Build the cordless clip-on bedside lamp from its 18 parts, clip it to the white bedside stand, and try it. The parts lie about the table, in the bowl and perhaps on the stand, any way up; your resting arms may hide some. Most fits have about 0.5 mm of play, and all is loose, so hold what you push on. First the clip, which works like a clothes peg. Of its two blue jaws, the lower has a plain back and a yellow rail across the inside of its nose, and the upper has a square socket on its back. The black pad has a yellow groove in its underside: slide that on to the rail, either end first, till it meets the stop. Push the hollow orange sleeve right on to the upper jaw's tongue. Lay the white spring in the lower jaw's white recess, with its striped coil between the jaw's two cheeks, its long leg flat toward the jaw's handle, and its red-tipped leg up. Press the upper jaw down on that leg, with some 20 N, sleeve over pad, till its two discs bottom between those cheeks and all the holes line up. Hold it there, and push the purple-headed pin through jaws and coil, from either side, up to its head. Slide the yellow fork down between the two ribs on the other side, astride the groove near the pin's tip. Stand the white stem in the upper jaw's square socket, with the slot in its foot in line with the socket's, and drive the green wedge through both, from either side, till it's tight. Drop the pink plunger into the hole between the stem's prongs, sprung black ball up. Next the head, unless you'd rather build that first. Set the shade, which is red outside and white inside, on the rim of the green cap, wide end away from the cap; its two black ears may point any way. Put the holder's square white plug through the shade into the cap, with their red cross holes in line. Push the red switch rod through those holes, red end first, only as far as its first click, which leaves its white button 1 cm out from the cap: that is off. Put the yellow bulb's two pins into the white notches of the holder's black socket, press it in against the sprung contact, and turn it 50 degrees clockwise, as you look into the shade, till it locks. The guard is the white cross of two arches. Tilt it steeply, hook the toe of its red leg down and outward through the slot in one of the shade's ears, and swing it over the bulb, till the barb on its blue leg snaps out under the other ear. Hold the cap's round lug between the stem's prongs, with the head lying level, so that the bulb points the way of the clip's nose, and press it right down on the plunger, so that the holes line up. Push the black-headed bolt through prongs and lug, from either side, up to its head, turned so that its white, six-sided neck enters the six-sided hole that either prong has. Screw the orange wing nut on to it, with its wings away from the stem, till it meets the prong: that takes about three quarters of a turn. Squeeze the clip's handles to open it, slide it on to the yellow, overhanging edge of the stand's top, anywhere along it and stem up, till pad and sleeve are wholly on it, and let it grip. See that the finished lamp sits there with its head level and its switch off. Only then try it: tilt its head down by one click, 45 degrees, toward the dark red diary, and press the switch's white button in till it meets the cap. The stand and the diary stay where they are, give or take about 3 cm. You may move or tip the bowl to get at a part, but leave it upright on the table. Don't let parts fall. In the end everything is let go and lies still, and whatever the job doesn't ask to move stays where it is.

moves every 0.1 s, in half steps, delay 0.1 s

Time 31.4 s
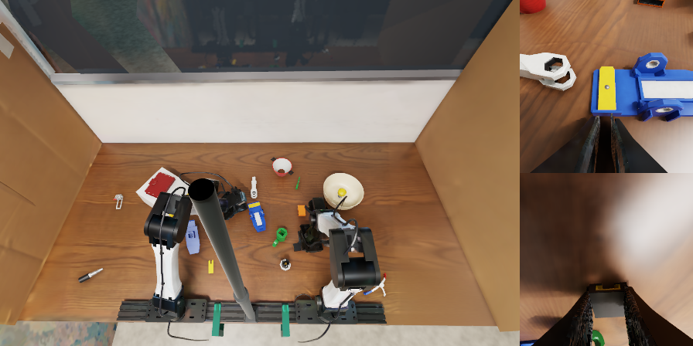C556 R537753331475597496514499401029 L481753374579558521527499404009

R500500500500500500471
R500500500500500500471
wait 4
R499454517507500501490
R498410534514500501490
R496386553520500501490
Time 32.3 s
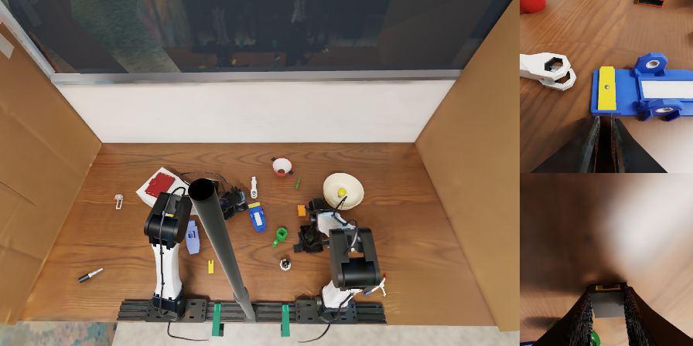C556 R537750327476597491514494401029 L481753374579558521527499404009

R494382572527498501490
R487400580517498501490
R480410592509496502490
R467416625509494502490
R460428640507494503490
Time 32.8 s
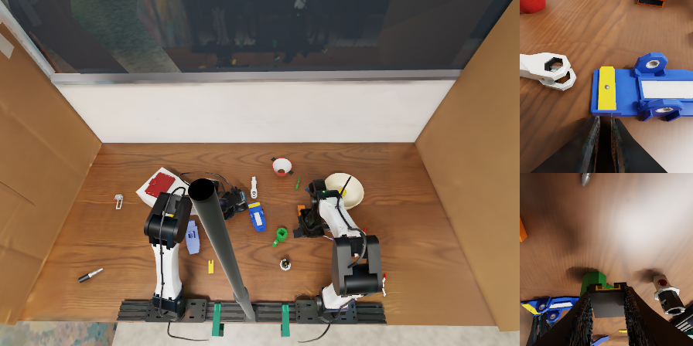C556 R534732342475597495516499401029 L481753374579558521527499404009

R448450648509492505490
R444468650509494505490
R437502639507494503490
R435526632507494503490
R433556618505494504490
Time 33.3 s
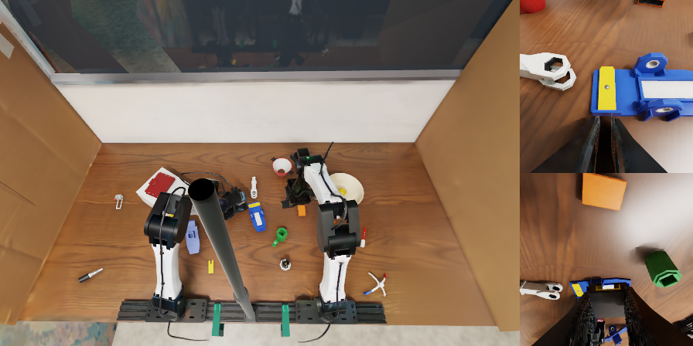C556 R523731371474597495523501403029 L481753374579558521527499404009

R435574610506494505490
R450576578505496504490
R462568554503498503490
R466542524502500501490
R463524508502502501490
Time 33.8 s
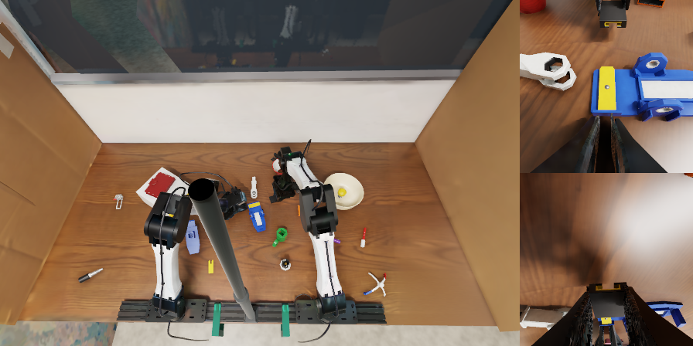C556 R514749382475596490527497404029 L481753374579558521527499404009

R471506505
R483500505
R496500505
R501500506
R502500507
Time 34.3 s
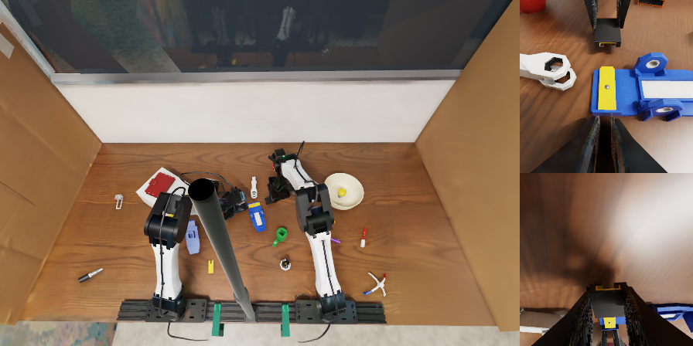C556 R510750381474596491527498404029 L481753374579558521527499404009

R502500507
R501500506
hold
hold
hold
